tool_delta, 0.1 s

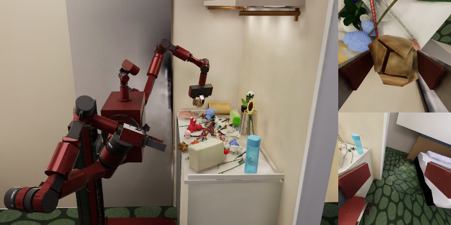R -31 492 1012, 92 38 1, 13 -28 -95, 92. L 211 714 2161, -9 94 33, -96 1 -29, 64. Base. Head 22 38. Camera 856, 0 34 94, 100 0 0

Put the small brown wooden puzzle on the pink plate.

R500500500500500500500 L470511514489500473460 B500500500 E499499
